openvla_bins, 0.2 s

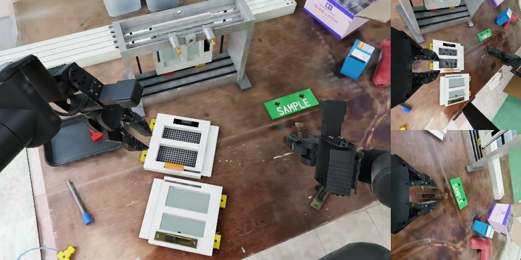R 289 25 830, 2 -20 98, 100 4 -1, 44. L -122 24 738, 49 46 74, -17 88 -44, 32. Camera 783, 0 -45 -89

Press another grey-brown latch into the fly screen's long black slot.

128 127 132 128 128 128 0 128 128 128 128 128 128 76
